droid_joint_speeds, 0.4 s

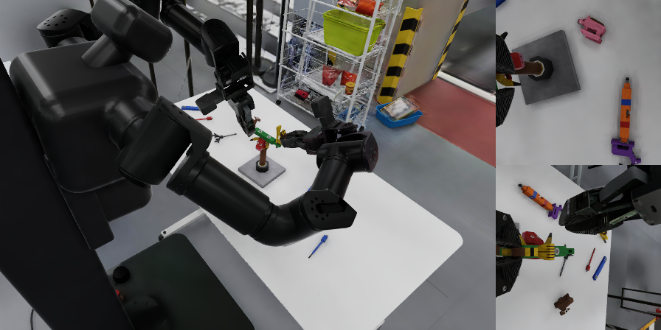R joints -47 -41 48 -82 -29 8 72, 474 -60 201, -11 87 -47, 99 14 2, 8. L joints -102 34 -110 -113 -20 -15 -70, 415 48 186, 23 -1 -97, 15 99 3, 16. Camera -163 -689 924, 45 57 -69, 79 -61 1

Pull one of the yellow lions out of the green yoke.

[0.01, 0.02, 0.01, 0.06, 0.02, -0.05, 0.00, 1.00, 0.00, 0.00, 0.00, 0.00, 0.00, 0.00, 0.00, 0.83]
